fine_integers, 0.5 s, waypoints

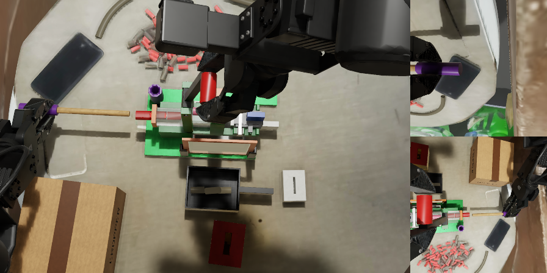R 380 -48 334, 9 37 -92, 97 -24 0, 52. L 470 225 79, 61 -23 -76, 73 -19 65, 18. Camera 176 -3 1005, 20 -4 -98, -20 -98 0
37951,-4818,33376,-22547,-17638,-4518,5186,47000,22515,7875,19963,15007,5005,1838

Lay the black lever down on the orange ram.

36731,-10693,30376,-23498,-18308,-2764,4096,47003,22526,7869,19984,14995,5008,0
